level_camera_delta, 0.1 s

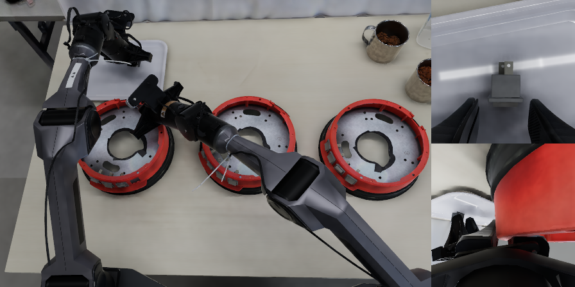R -230 786 435, -65 58 49, -60 0 -80, 13. L -287 823 596, 6 95 29, 97 2 -25, 40. Camera 853, -6 92 39, 100 7 0

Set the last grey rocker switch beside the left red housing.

R500518491497498496487 L500505501500500500499
